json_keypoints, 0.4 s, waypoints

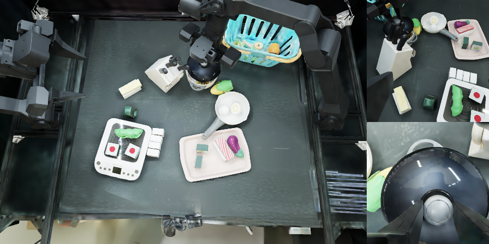R 171 -51 115, -17 12 -98, 59 81 0, 25. L 17 245 315, 7 -76 -64, -100 -9 0, 86. Camera -212 20 767, 27 0 -96, 0 -100 0
{"right": {"points": [191.5, -65.2, 232.5, 157.5, -69.0, 115.3, 183.7, -32.6, 115.1]}, "left": {"points": [8.4, 336.9, 392.1, -36.1, 240.5, 315.1, 69.5, 249.9, 315.2]}}

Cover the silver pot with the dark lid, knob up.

{"right": {"points": [191.6, -65.7, 228.1, 159.6, -66.4, 110.8, 182.7, -34.5, 110.9]}, "left": {"points": [8.4, 336.9, 392.2, -36.1, 240.5, 315.2, 69.5, 249.9, 315.4]}}
